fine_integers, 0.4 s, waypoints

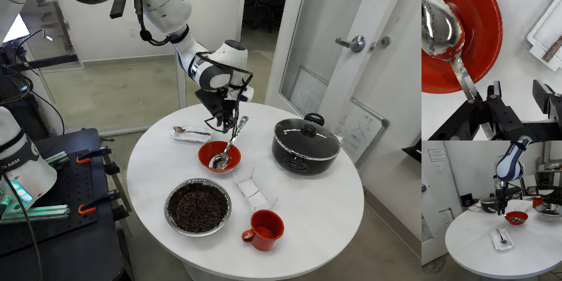R 644 61 106, -1 12 -99, -5 99 12, 42. Camera 260 -578 658, 36 68 -64, 90 -44 3
64441,6099,10580,813,-31288,-1950,4224

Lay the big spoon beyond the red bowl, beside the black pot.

66504,976,12553,8974,-32314,-955,4165
